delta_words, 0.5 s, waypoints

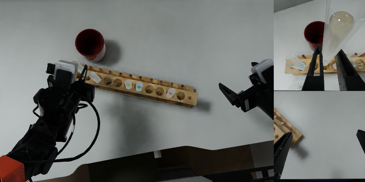R 255 767 168, -42 63 66, 85 1 53, 94. L -137 748 184, 21 44 87, 97 0 -23, 17. Camera 935, 0 99 17, 100 0 0

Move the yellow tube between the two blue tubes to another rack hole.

R right 1 up 1 away 1 tipaway 0 open 1 L right 7 up 5 near 45 tipaway 9 tipright 3 close 15
